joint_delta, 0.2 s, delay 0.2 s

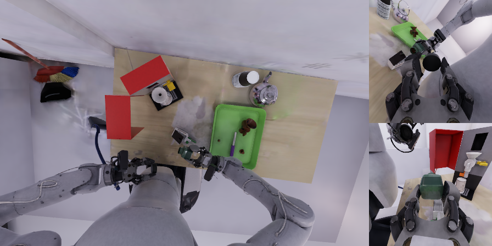R joints -56 -30 -16 -88 -64 1 -70, 161 -116 183, 28 95 16, 96 -28 0, 51. L joints 86 -18 -23 -132 35 -17 14, 124 25 297, 20 -97 -15, -73 -25 64, 40. Camera 435 -65 912, -18 -3 -98, 11 -99 1

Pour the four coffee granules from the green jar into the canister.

R448508549531534514597459 L500500500500500500500460
